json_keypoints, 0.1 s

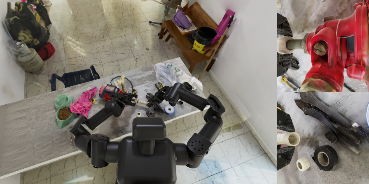R 451 -16 65, 2 59 -81, -95 26 17, 31. L 479 76 59, 33 -45 -83, 85 -24 47, 38. Camera -148 25 1228, 52 3 -85, 3 -100 -1
{"right": {"points": [448.7, -86.3, 161.6, 475.0, -22.4, 60.2, 426.5, -9.0, 68.9]}, "left": {"points": [439.6, 129.9, 158.9, 504.2, 69.0, 73.0, 454.8, 82.8, 45.7]}}

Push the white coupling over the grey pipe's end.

{"right": {"points": [448.7, -86.4, 161.5, 460.3, -18.4, 62.8, 441.3, -13.1, 66.2]}, "left": {"points": [438.2, 125.7, 158.1, 486.2, 69.2, 63.2, 469.2, 74.1, 53.9]}}
